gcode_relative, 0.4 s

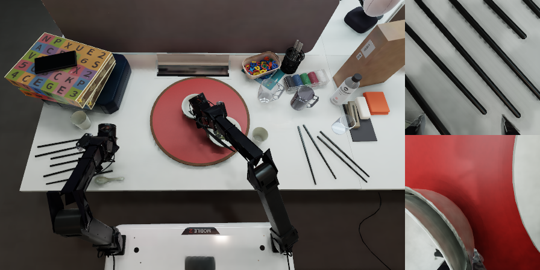R 499 -9 64, 47 14 -87, -83 -28 -49, 13. L 320 388 61, 14 45 -88, 86 -49 -12, 57. Camera 3 1 1024, 39 -2 -92, -2 -100 1

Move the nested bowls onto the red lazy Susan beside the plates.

T1 G91 G1 X0.1 Y-0.3 Z1.6 A-0.1 B-0.3 C0.2 S26.1
T2 G91 G1 X11.6 Y36.6 Z-8.4 A-1.9 B-2.4 C15.6 S57.5
